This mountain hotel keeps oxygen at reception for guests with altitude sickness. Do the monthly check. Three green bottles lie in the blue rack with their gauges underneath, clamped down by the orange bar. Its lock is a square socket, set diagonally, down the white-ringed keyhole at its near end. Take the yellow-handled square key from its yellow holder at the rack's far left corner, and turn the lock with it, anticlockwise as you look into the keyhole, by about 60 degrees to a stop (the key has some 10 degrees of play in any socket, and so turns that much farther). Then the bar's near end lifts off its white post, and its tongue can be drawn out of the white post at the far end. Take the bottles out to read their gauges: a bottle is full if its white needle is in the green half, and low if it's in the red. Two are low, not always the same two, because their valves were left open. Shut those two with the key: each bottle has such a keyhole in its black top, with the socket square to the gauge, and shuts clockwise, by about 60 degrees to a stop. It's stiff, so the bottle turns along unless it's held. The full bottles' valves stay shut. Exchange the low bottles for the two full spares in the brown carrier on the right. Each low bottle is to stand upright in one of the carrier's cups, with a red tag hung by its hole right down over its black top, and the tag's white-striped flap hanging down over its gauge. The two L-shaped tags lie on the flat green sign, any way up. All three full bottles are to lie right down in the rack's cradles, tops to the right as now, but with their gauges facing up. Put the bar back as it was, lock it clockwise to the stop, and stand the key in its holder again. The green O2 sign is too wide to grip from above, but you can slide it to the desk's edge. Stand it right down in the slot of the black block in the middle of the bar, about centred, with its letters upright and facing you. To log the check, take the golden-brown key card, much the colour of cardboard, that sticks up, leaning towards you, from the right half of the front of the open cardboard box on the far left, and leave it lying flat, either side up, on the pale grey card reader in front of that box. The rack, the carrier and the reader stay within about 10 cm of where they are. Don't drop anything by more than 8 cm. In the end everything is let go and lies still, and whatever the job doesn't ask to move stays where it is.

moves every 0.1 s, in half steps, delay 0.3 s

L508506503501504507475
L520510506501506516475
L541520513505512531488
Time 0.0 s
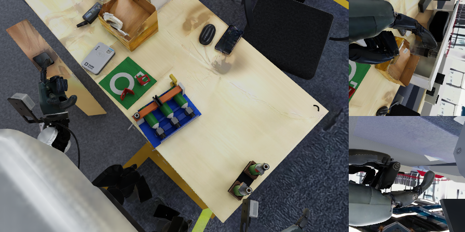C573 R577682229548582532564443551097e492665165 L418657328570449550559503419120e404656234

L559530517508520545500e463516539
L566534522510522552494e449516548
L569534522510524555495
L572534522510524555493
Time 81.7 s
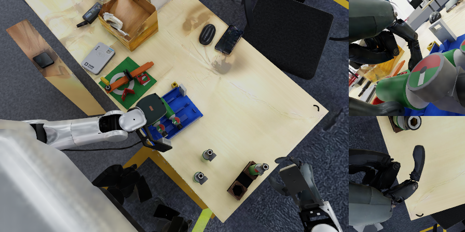C573 R576683263432564535545499589036e562653170 L481709313486597520420501440033e400664284

hold
hold
hold
R494508506 L501512499
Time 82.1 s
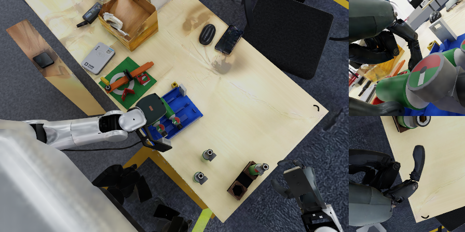C573 R577684263432564535546500589036e561654170 L481709313486597520420501440033e400664284

R487516513 L501524499501502499490
R476524521503498500500 L499530499
R469530525 L497532500
R470526521 L499526501
R476520515 L500520500
R486512506500500500461 L501514499
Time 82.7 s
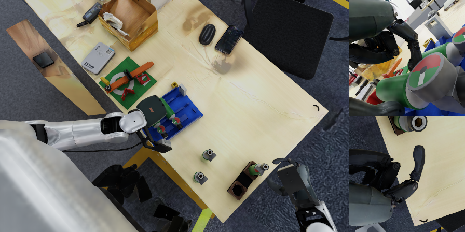C573 R573689266432564535545499589036e560655172 L481714313487597520420502440033e400664284

R493504501500500500461 L501514499
R497502500500500500485 L501508499500500500525
R499502501500500500485 L500504500500500500525
R499502501500500500485 L500502500500500500520
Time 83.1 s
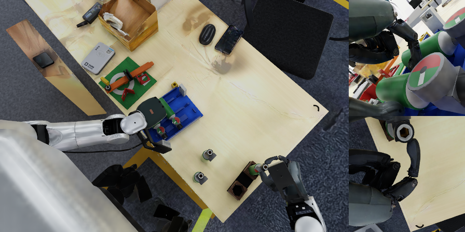C573 R570691267432564535545499589018e558656174 L481717313487597520420502440033e401664284

L500502500500500500506
hold
hold
hold
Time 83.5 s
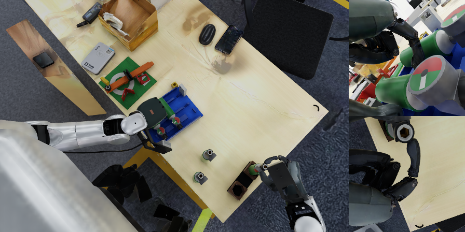C573 R570691267432564535545499589018e558657174 L481718313487597520420502440045e401664284

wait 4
R500500500500508500490
R499498499500518500490
R497498497499534501490
R494498497500546503490
R487500496503550503490
R486502497503550503490
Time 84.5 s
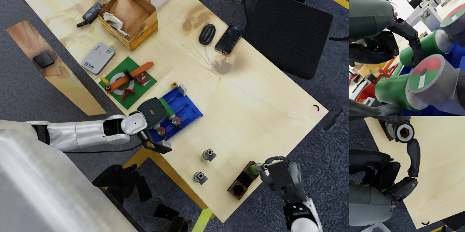C573 R571691268438565544558499581018e553659172 L481718313487597520420502440045e401664284

R484502498501548504490
R486500500501548504490
R487502501503536503490
R489502503503524503490
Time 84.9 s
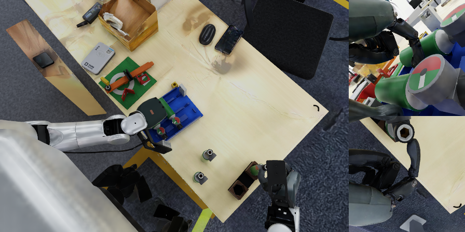C573 R571691267460565564584499554018e541665168 L481718313487597520420502440045e401664284

R494502500500512503527
R494502500500502503527
R499500499500500503517
R500498500501500501505
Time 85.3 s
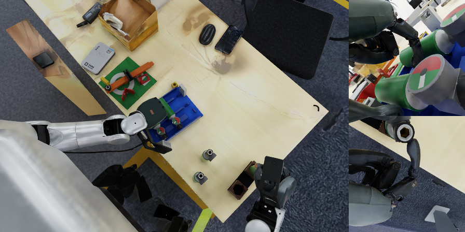C573 R570691267473564572593498536020e533668169 L481718313487597520420502440045e401664284

hold
hold
hold
hold
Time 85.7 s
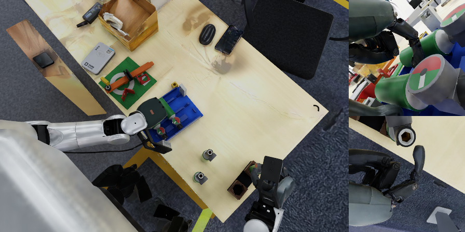C573 R570691267472564572593499536036e533668169 L481718313487597520420502440045e401664284

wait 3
R504490490
R509480477
R516480470503486503500
R519482470506472506500
R526490480510460507500
R526498492514450511500
R533502493514446511500
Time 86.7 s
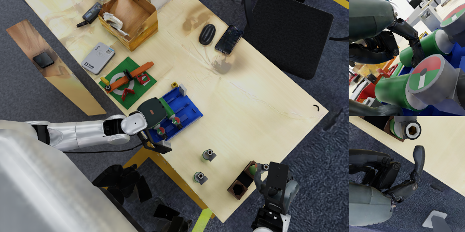C573 R571687263462560571589502546036e538666165 L481718313487597520420502440045e401664284

R535500496514446511500
R537496500513450510500
R537492503514454509500
R531490506511468506500
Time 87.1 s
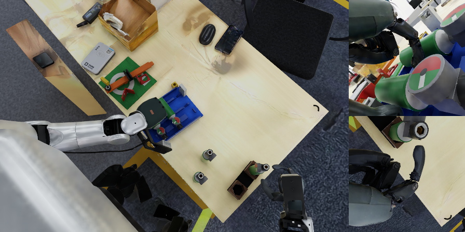C573 R573688261429546554562503578036e551660167 L481718313487597520420502440045e401664284

R528486509507482504500
R513490507504490501500
R508494506
R503498503
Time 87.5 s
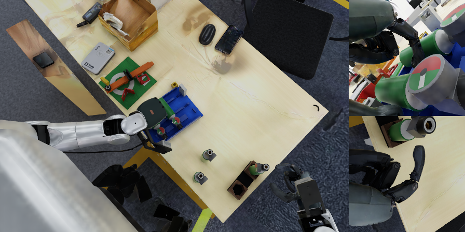C573 R577688261415537537539500592036e562653177 L481718313487597520420502440045e401664284

hold
hold
R494504511
R487508518499502499500
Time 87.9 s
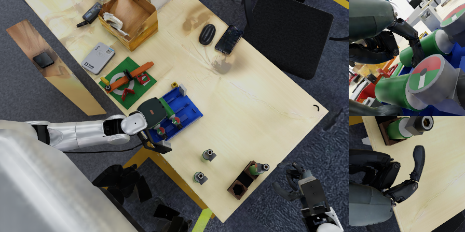C573 R578687261414537536539499592036e563652180 L481718313487597520420502440045e401664284

R474514525
R464518527
R464518521
R469514514
R483508506500502500461
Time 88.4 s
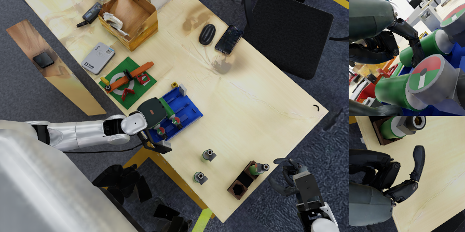C573 R574689266415538537540499592036e562653181 L481718313487597520420502440045e401664284

R493506501499502501461
R499502499499500501485
R499502499500500500485
R499502499500500500485
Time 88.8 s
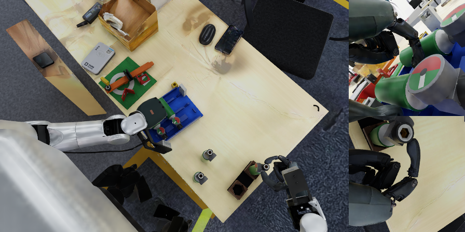C573 R571691268415538538540499592018e559655182 L481718313487597520420502440045e401664284

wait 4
R500484500 L501482499
R500466500 L501464496
R501440499 L510438499499500499500
R501428499 L516422499496498496500
R487434535504512504490 L557416509483494480505
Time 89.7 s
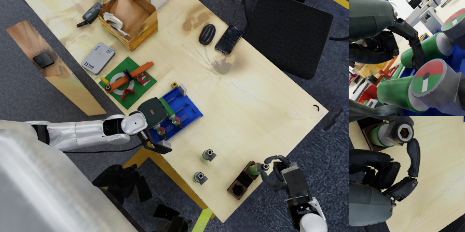C573 R570686268415537538540500591018e559655180 L482713312487597520419501441045e402664284

R471442571506524509490 L592420513469492469505e572504485
R450444597508530514490 L606418519466492466505e592502485
R447444611511534517490 L605424518462490467505
R443444616513534518490 L606424519462490467506
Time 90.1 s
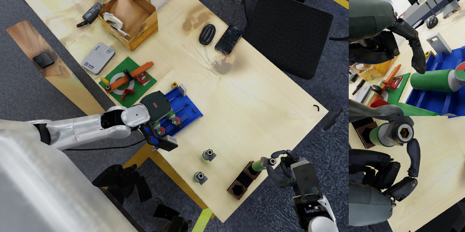C573 R569675275418535546549500587018e556657180 L492699312498600507421503438046e408664284

R444440617514536517490 L607422521463490466505
R444440614514534517490 L606422519465492467505
R443440613513532518490 L605422518465492467505
R457450585510522513490 L603424516465492467506
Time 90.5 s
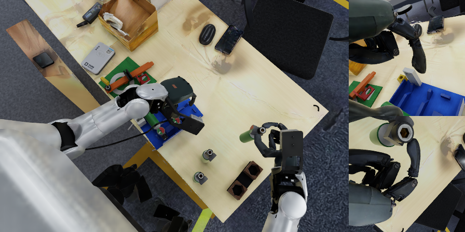C573 R560666297432524569572502570018e543661193 L514684316522595480426503433047e427662283

R467460558508512509490e486482548 L599426515465492467506
R488478528504508504490e511488520 L572444513475494477505e545464529
R501486510 L548464509486496486500e522476531
R507492501 L518490507496498496500
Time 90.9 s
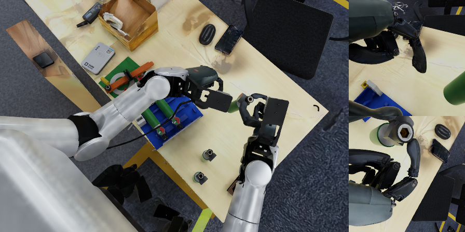C573 R551658314443514581582506556018e533661206 L535669319545579458431501428049e442655286

R504494501 L503498503
R504494501
R504494501
R501496501
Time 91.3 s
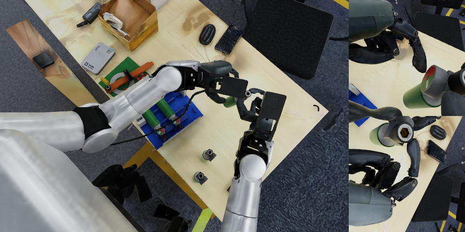C573 R551657315444513582583506555018e534659208 L541664319550573454432501427049e447651289

hold
hold
hold
L511508506
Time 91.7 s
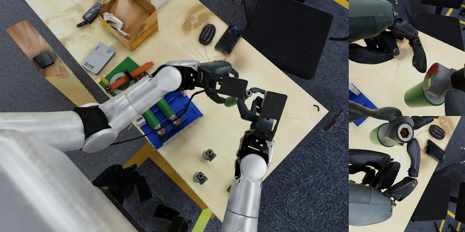C573 R551656315445513582583505555018e534659208 L541664320550573454432501427049e448650290

L521516510
L530524504
L533528496
L528526486e510486516
L521520485e504490513
L507514493503500503460
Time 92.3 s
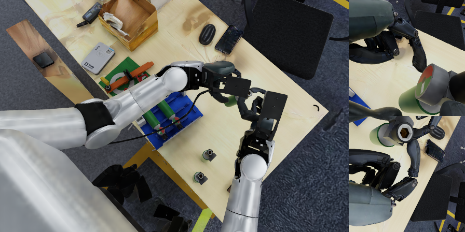C573 R551656315445513582583505555018e534659208 L546670320551573454432500426049e450648292

L503502497500500500460
L503498497501500499472
L503498497501500499472
L503498497500500500472
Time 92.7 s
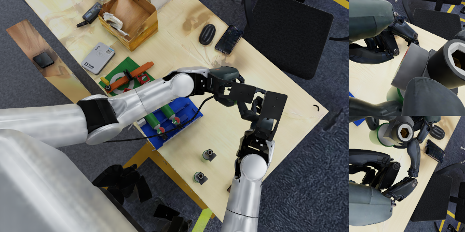C573 R551656315445513582583505555019e534659208 L548673319550573454432500426033e451646293

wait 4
R500502500500500500525
R500502500500500500525
R500500500500500500515
hold
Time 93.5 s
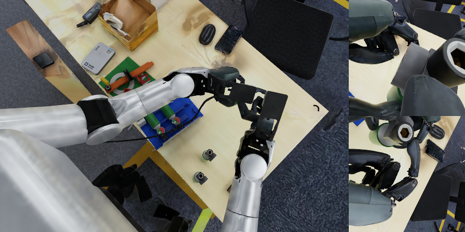C573 R552656315445513582583505555020e534659208 L548673319550574454433500426033e451646293

hold
hold
hold
R509498486 L489502506506500506490
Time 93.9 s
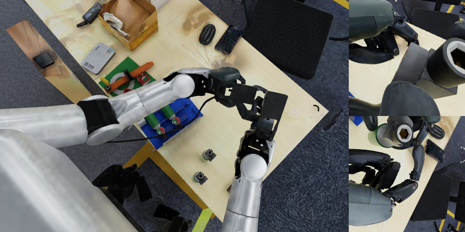C573 R552656315445513582583505555034e534660207 L548672319550573454432500426033e451647293

R519496473 L479504507511500511490
R530504448499500499500 L457508511524502521490
R532508430499498496500e533518431 L439512512534506534490
R506538412496494487500e525524408 L428514518539506540490e460518520
R484564401493490479500 L426514519542506540490e463516520
R465578397493488479500 L429522519541506538490
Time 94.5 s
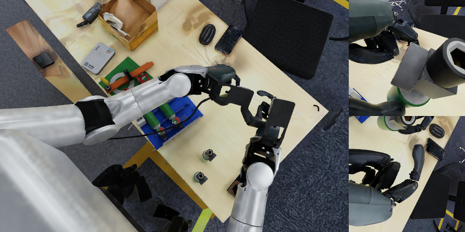C573 R555655307443512581582504557034e536662199 L540674321536587466431500428033e447649294

R465578397494488480500 L436528518538506538490
R463578396493486482500 L436546521539510543490
R463578396492488480500 L436560524542512546490e483510497
R463576396493488479500 L442578526541512547490e492510491
